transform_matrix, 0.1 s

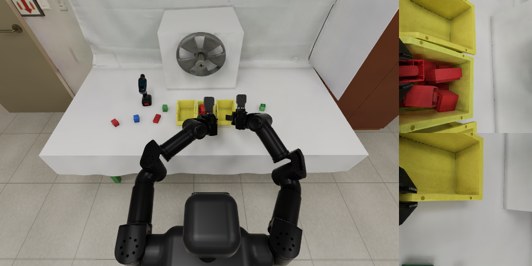R 714 -201 69, 77 -3 -64, -4 -100 0, 10. L 707 -7 71, 81 18 -56, 14 -98 -11, 31. Camera -94 18 923, 62 0 -78, -1 -100 -1
right matrix: 0.640 -0.038 0.767 0.714 -0.026 -0.999 -0.028 -0.201 0.768 -0.002 -0.641 0.069; gripper: 0.010
left matrix: 0.566 0.139 0.813 0.707 -0.011 -0.984 0.176 -0.007 0.824 -0.109 -0.556 0.071; gripper: 0.031

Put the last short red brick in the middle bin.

right matrix: 0.641 -0.037 0.766 0.714 -0.025 -0.999 -0.028 -0.201 0.767 -0.001 -0.642 0.069; gripper: 0.000
left matrix: 0.566 0.139 0.813 0.707 -0.011 -0.984 0.175 -0.006 0.824 -0.108 -0.556 0.068; gripper: 0.044
